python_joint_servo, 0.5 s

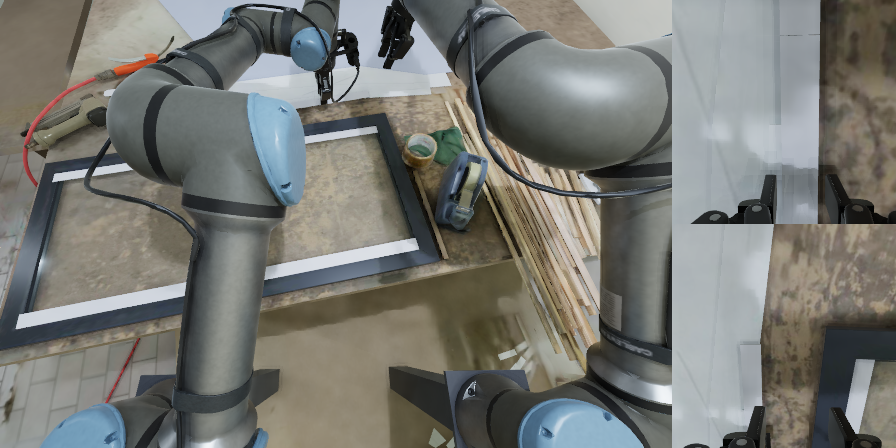R joints -75 -143 -40 -85 106 93, 825 -143 162, -5 25 -97, -98 -21 0, 45. L joints -101 -150 -45 -68 94 67, 840 29 33, 11 2 -99, -97 -21 -12, 36. Camera 121 -1 650, 41 -1 -91, -1 -100 1
right.servo_j([-1.307, -2.500, -0.696, -1.484, 1.853, 1.628])
right.gripper.move(0.045)
left.servo_j([-1.759, -2.620, -0.792, -1.184, 1.642, 1.175])
left.gripper.move(0.036)

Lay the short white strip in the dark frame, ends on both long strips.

right.servo_j([-1.309, -2.502, -0.694, -1.484, 1.854, 1.628])
left.servo_j([-1.761, -2.629, -0.789, -1.179, 1.642, 1.173])
